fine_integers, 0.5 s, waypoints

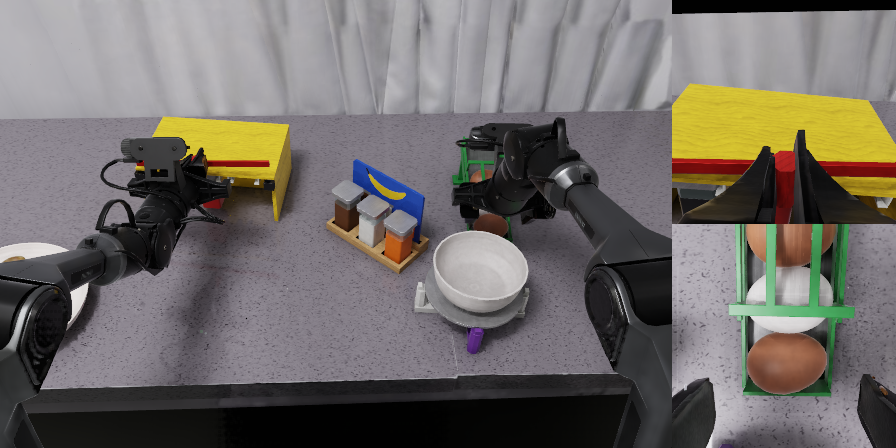R 450 -244 79, 44 -2 -90, -3 -100 0, 78. L 500 208 135, 98 -12 -18, -11 -99 8, 15. Camera -251 0 726, 72 0 -69, 0 -100 0
45036,-24414,7898,30497,-402,7084,7753,49960,20848,13485,23142,-509,19264,1457

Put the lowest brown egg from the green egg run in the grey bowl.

45046,-24409,7910,30500,-418,7089,7762,50093,20846,12948,23266,-514,19137,0
